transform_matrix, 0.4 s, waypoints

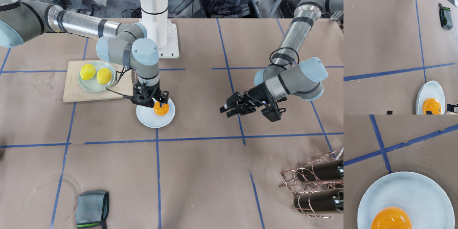R 460 -22 93, 4 3 -100, -30 -95 -4, 76. L 551 267 169, 8 -67 -73, -9 -74 67, 46. Camera 853 4 825, -42 7 -91, 6 100 5
right matrix: 0.952 -0.304 0.041 0.460 -0.305 -0.952 0.026 -0.022 0.031 -0.037 -0.999 0.093; gripper: 0.076
left matrix: 0.993 -0.089 0.080 0.551 -0.012 -0.738 -0.675 0.267 0.119 0.669 -0.734 0.169; gripper: 0.046

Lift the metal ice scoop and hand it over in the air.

right matrix: 0.902 -0.403 0.152 0.475 -0.417 -0.906 0.073 -0.116 0.108 -0.129 -0.986 0.155; gripper: 0.045
left matrix: 0.994 -0.084 0.076 0.551 -0.011 -0.738 -0.675 0.267 0.113 0.669 -0.734 0.169
